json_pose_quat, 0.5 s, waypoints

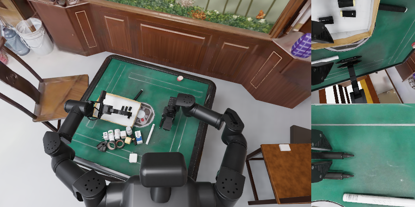R 474 -79 21, 4 -1 -100, 30 95 0, 23. L 499 176 99, 2 -86 -50, -43 -46 78, 39. Camera -42 26 1207, 49 -2 -87, -2 -100 1
{"right": {"position": [0.474, -0.079, 0.021], "rotation": [0.022, 0.152, 0.988, -0.003], "gripper": 0.023}, "left": {"position": [0.499, 0.176, 0.099], "rotation": [0.485, 0.847, -0.184, 0.119], "gripper": 0.039}}

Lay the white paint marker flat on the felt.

{"right": {"position": [0.476, -0.081, 0.044], "gripper": 0.030}, "left": {"position": [0.487, 0.168, 0.118], "rotation": [0.517, 0.828, -0.189, 0.105], "gripper": 0.040}}
